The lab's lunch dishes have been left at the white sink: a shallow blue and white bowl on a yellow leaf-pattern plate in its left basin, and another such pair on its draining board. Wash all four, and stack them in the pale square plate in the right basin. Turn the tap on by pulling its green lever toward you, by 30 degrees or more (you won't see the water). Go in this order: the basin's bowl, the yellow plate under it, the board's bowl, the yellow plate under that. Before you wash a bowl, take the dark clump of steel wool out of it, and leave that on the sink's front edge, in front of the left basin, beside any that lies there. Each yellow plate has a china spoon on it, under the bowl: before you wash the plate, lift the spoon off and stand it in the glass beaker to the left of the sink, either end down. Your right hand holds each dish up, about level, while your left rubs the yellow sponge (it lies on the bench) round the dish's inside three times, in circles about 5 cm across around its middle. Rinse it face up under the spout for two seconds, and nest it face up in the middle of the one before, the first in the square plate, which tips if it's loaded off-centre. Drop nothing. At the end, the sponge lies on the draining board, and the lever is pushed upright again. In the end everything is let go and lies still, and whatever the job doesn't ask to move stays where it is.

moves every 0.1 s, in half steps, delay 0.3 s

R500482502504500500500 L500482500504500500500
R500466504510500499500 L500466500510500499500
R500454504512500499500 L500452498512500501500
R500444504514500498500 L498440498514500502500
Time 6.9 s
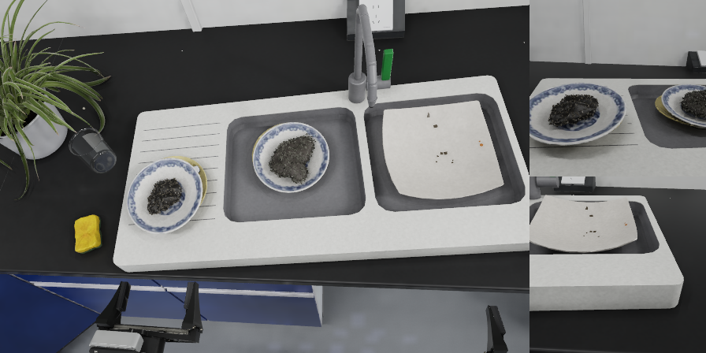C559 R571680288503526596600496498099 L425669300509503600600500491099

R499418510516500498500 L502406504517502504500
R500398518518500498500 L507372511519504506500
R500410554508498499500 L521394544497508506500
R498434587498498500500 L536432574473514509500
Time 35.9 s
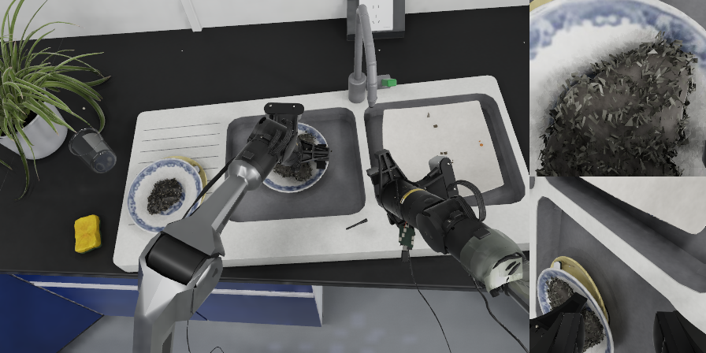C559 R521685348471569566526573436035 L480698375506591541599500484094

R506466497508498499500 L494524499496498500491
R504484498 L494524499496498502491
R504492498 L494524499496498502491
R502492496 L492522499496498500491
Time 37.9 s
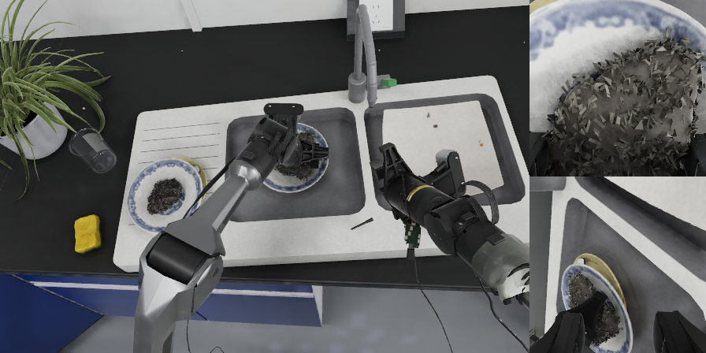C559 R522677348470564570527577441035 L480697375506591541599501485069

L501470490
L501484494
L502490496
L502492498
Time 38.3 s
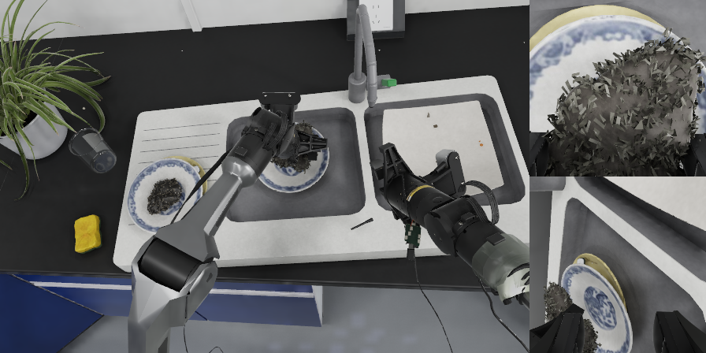C559 R522677348470564570527576441035 L479688374506590542599501485069

L502492498
L502492498
L502492498
L502492498
L502492498
L502492498
L502492498
L502494498
hold
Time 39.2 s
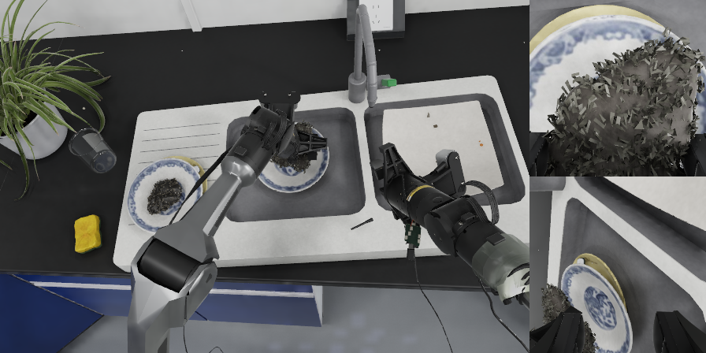C559 R522677348470564570527576441035 L479687374506591542599501485069

hold
hold
L504498485
R500500498 L507498469
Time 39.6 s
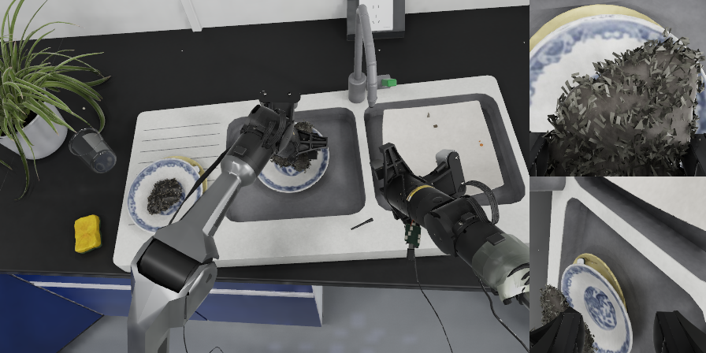C559 R522677348470564570527576441035 L479686374506591542599500485069

L513500432498506500500
L518502405498510500500
L520508387498518502500
L523514381498522502500
L523522381498526504500
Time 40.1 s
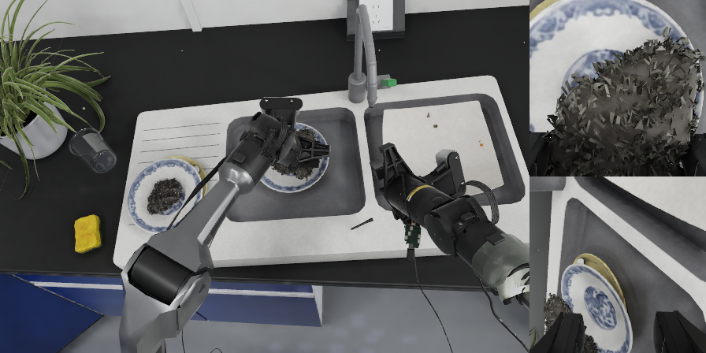C559 R522677348470564570527576441035 L481685366507591540599500483069

L521526381498528504500
L518542391498526504500
L515556404498524504500
L509584437497516506500
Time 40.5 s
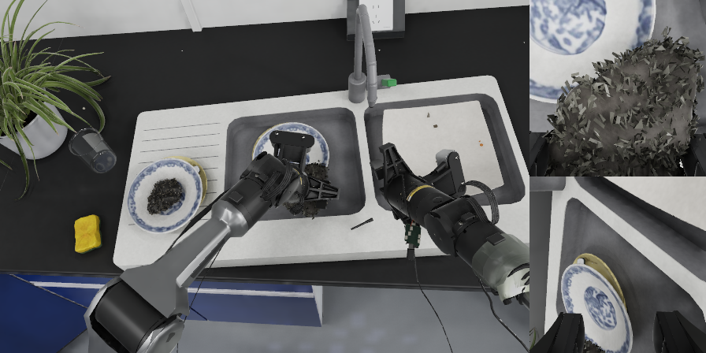C559 R522677348470564570527576441035 L484684345512592538595500470069

L504604461495508507500
L498598484495502507500
L495588494494500505500
L496568496495500507523
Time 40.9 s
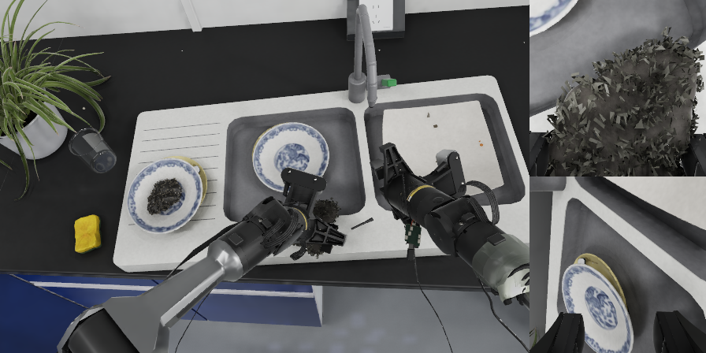C559 R522677348470564570526577441035 L487688331516592536591500459069

L496552496495500507523
L494542497495500507514
L494540497495500507500
L488518499497498506500
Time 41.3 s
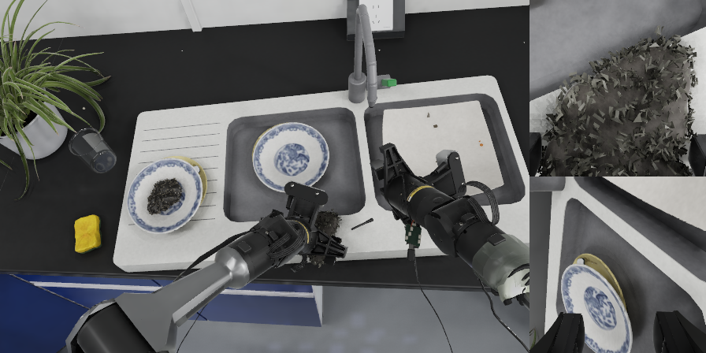C559 R522677348470564570526576441035 L487697330517592536591500458084

L482494504496498504500
L468458504497496506500
L460426504497498506500
L426414508494494505500
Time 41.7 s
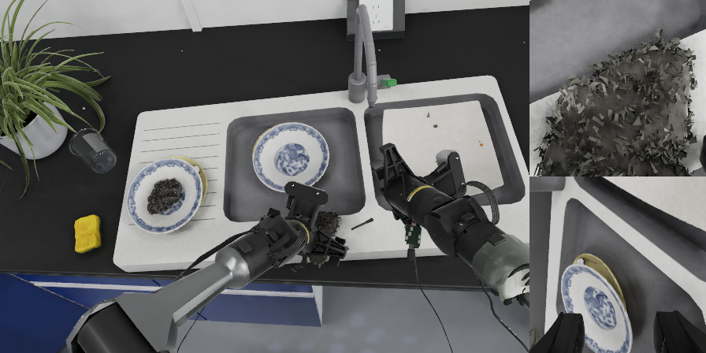C559 R522677348470564570526576441035 L487696330517591537591500458091

L398416509492490503500
R485504506498494496500 L358458512490484501500
R469510511493490493500 L332498513490478499500
R442520521484480486500 L316526514492474499496
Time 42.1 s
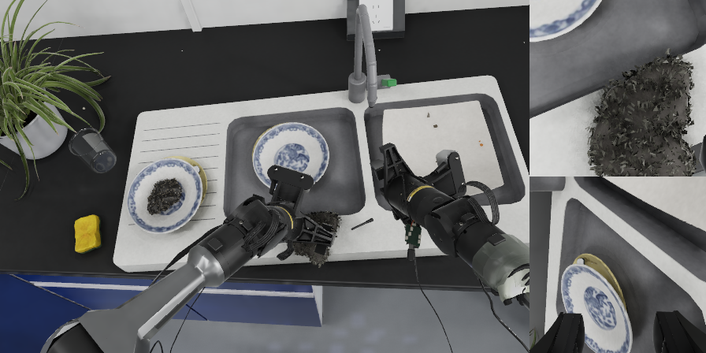C559 R522677348470564570526576441035 L482683331518590539591500458091

R420532525475470479500 L314540515494472501500
R403544531467456473500 L317538518498470500500
R393548532462448470500 L317534520500470500500
R416548542467440475500 L314534525500468500500
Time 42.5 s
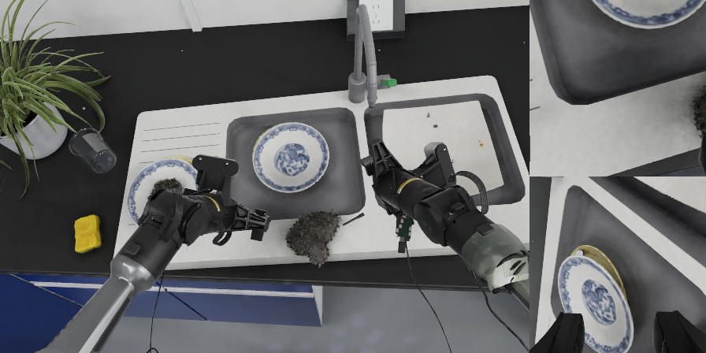C559 R517678351469568566534573441035 L452673333514590541596498471089

R449548546472436483500 L312534529500468500500
R476536537481446492500 L312532527498468496495
R495520527486460500500 L313530523495468494495
R501502508490478503500 L318532524499470492495
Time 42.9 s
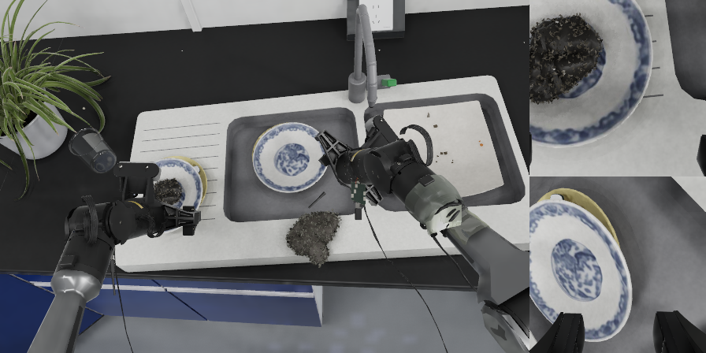C559 R500686359464583543561556444035 L420673335505588547599500489088

R499488494494488505500 L319534520499472490500
R497482488495494507500 L345572515501476488500
R497480488495496507500 L369604513503480488500
R497480488495498507500 L409628510501488488500
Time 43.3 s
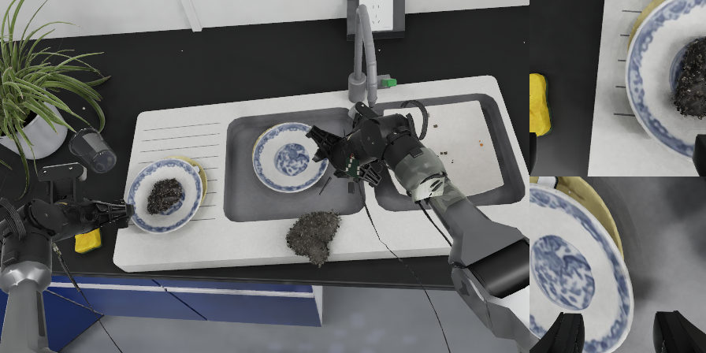C559 R499692365459586530573551455035 L388672337495587550600501507082

R499482488495498507500 L438638507501492488500
R501482488494498505500 L466616504499494488500
R499484488494498505500 L482590502499494490500
R501482488494500505500 L492560501499492490500
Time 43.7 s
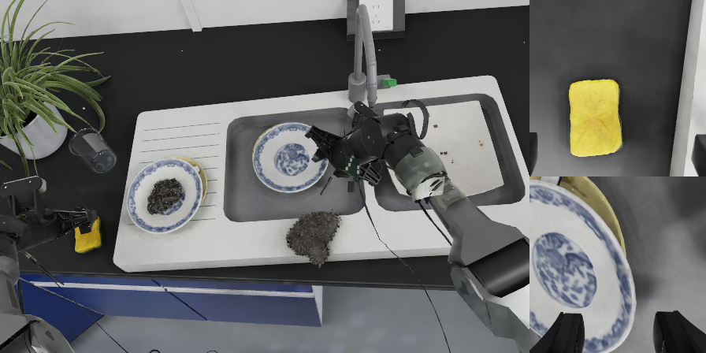C559 R499692365458586530574551456035 L368683338492585551599500515082

R501484488495500507500 L498546500497492488500
R501484488495500507500 L502540498497492488500
R501484488494500505500 L504538498496494486500
R499482488494498505500 L504538498497494488500
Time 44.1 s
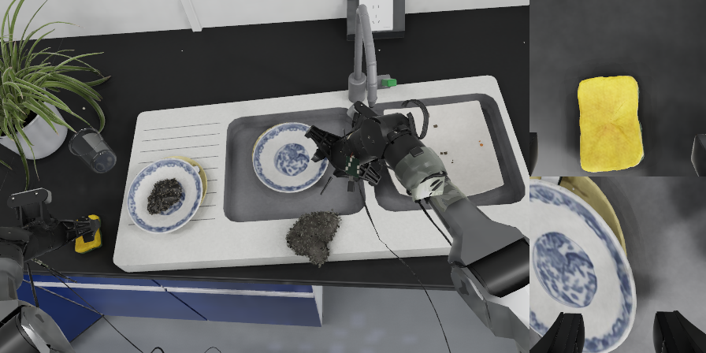C559 R499692365458586530574551456035 L364692338492585552599500514082

R499482488495500507500 L504538498496494486500
R499480488495500507500 L504538498496492486500
R501482488494500505500 L504538498494492487500
R501482488494500505500 L506538497494494487500
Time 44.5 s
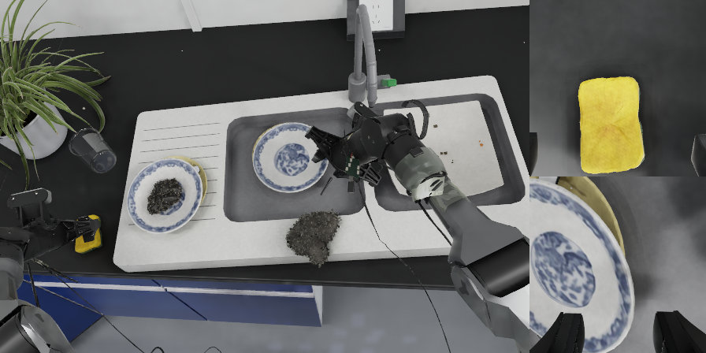C559 R499692364458586530574551456035 L364692339492585553599500514082

R499482488495500507500 L504538498496494486500
R499482488495500507500 L504536496497494488500
R499482488494500505500 L504536496495494489500
R499482488494500505500 L504536498495494489500
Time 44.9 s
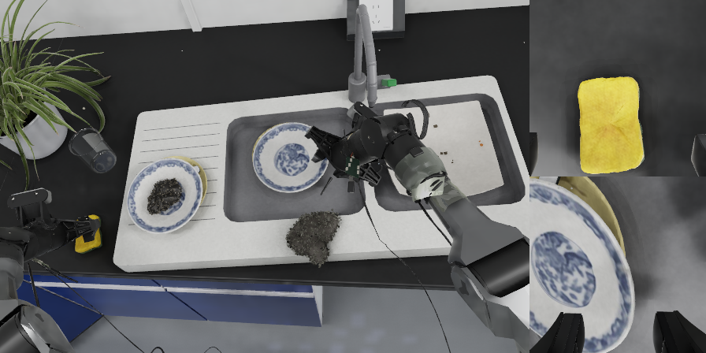C559 R499692364458586530574551456035 L364692339492585553599500515082

R499482488495500507500 L504536498497494488500
R499482488495498507500 L504536496497494488500
R499482488494498505500 L504536496495494489500
R499482488494498505500 L504536498496492486500
R501482488494500505500 L504536498496492486500
R501482488494500505500 L504536496497494488500
R501484488494500505500 L504536496497494488500
R501484488494500505500 L504536498495494489500
R501484488494500505500 L504536498496492486500
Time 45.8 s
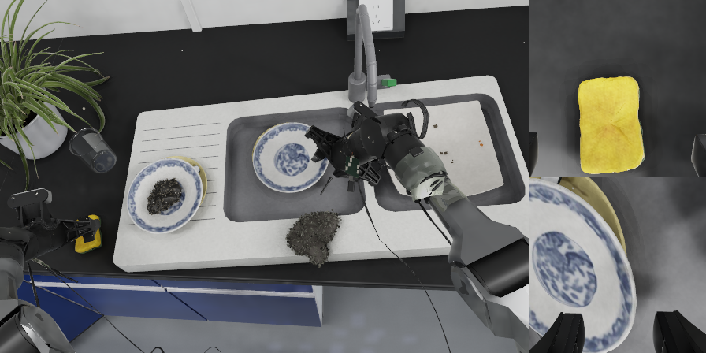C559 R498692364458586530574551456035 L364692339492585553599500514081

R501482488494500505500 L502536498496492486500
R501484488494500505500 L502536498497492488500
R501484490496500504500 L504536498497494488500
R499482492497500506500 L504536498495494489500
R499484492497500506500 L504536496494494487500
R501484492496500504500 L504536496496492486500
R501484492 L504536498496494486500
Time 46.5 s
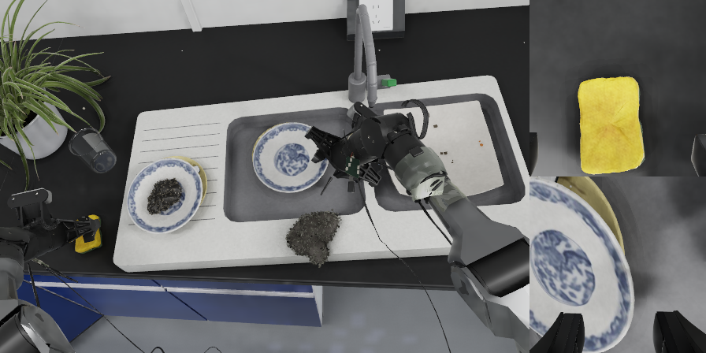C559 R499692364458586529574551456035 L364692339492585553599500514081

R501484492 L504536498495494489500
R494494497 L504548500495492489500
R488506503499500506500 L500560502495490489500
R481524510497500506500 L499580506495486489500
R473542513497500506500 L501598508495484489500
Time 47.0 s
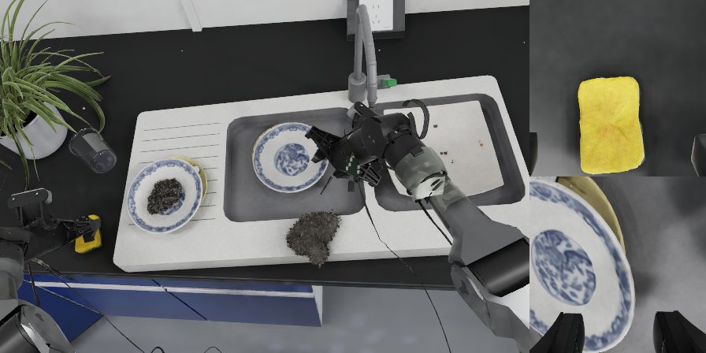C559 R498692364458586529574551455035 L364692339492585553599500514081

R473542513497500506500 L503604508495482489494
R473534511499500506500 L503602506493484491494
R480510502501500506481 L506588501493488491491
R489492495502500504481 L508576497493490491494
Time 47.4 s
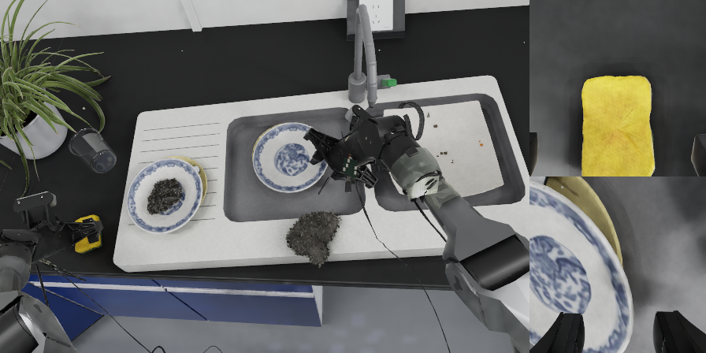C559 R497697366457586527573551454035 L362699340489585552598500519080

R495486491502498504474 L509558493495494491468
R497486490500498504483 L511546493495494491470
R497486492500500504489 L511540493495496489483
R497490494498502502491 L511538491495494489500
